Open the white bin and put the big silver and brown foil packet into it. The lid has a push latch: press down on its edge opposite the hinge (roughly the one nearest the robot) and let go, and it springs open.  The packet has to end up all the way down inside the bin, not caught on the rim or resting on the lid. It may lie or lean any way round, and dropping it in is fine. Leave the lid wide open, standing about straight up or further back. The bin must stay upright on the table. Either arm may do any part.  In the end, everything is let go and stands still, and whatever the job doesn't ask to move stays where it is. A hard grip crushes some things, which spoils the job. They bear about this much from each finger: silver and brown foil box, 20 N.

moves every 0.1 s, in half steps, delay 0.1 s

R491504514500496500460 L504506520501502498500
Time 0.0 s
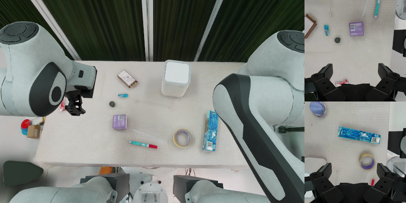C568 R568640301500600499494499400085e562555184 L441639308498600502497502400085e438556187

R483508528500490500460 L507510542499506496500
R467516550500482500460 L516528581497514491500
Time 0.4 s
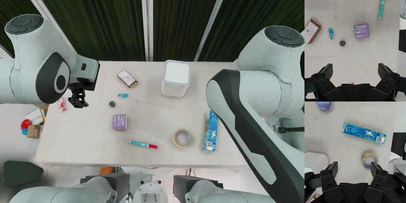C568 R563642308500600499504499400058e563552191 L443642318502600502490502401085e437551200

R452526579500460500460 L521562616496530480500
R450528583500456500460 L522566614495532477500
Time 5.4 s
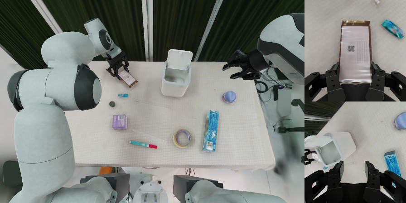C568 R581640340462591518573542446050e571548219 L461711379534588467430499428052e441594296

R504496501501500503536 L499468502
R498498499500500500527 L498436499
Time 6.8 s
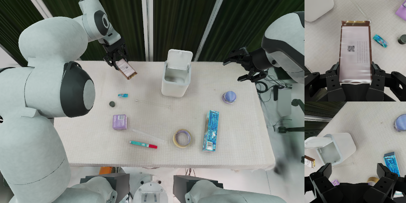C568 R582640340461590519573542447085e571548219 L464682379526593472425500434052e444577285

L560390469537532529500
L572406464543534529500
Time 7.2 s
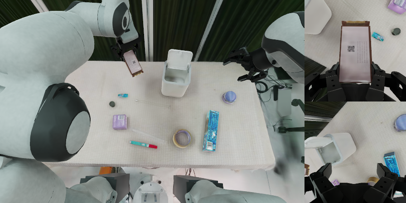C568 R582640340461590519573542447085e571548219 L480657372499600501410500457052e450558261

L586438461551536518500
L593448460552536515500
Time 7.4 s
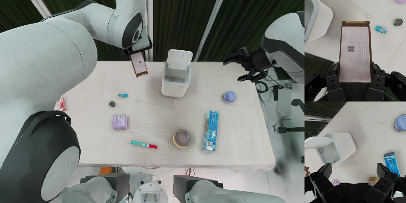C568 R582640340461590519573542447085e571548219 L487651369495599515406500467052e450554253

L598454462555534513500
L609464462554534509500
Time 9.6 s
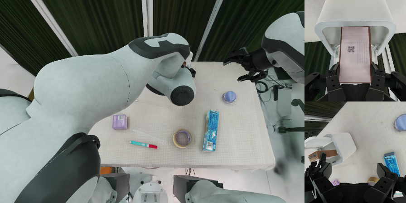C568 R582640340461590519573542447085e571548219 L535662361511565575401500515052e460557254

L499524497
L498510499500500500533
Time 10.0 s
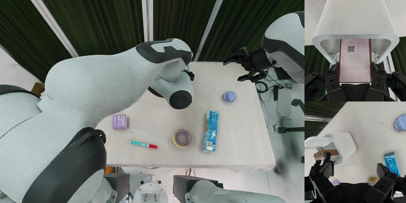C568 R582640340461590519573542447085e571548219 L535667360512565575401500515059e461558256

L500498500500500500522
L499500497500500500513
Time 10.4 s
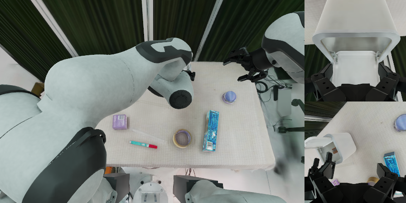C568 R582640340461590519573542447085e571548219 L535666360512565575401500515084e461558256

hold
L497478491
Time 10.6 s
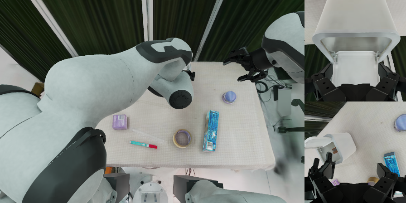C568 R582640340461590519573542447085e571548219 L535666360512564575401500516084e461558256

L495454482
L493416468
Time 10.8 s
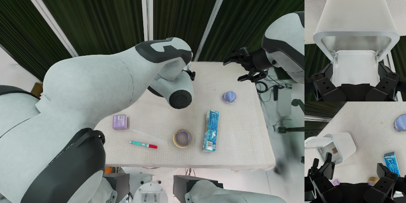C568 R582640340461590519573542447085e571548219 L535662359512564576401501516084e459556253

L492398460
L492418466
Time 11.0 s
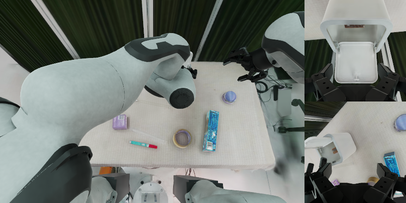C568 R582640340461590519573542447085e571548219 L535651356513564576401501516084e456553246

L493448475
L495488490
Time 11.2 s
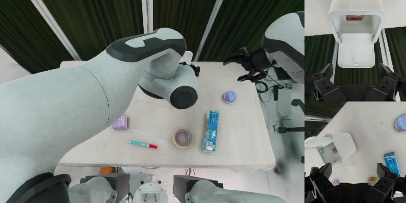C568 R582640340461590519573542447085e571548219 L534645353513564576401501516084e453551242

L499500496
hold
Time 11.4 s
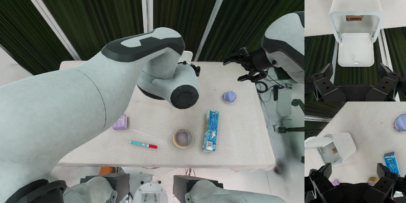C568 R582640340461590519573542447085e571548219 L534645353513564575401501516084e452551241

hold
hold
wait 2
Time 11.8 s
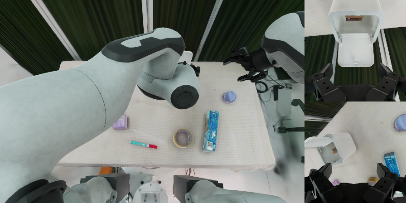C568 R582640340461590519573542447085e571548219 L534645353512564575401501516084e452551241

hold
hold
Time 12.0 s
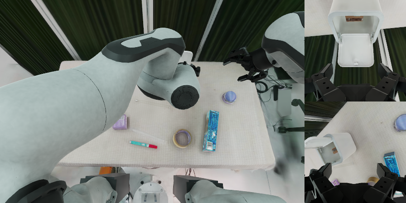C568 R582640340461590519573542447085e571548219 L534645353512565575401501516084e453551241

hold
hold
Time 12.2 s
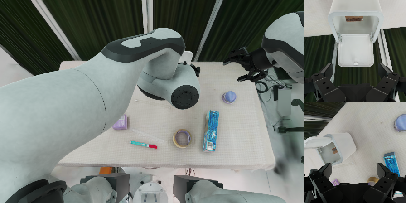C568 R582640340461590519573542447085e571548219 L534645353512565575401500515084e452551241

hold
hold
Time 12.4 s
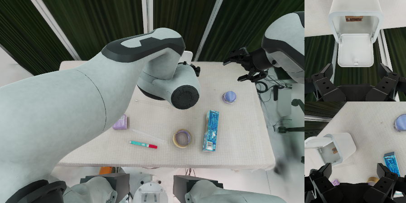C568 R582640340461590519573542447085e571548219 L534645353512565575401500515084e452551241

hold
hold
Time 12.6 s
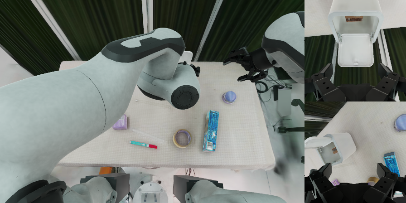C568 R582640340461590519573542447085e571548219 L534645353512565575401500515084e452551241

done
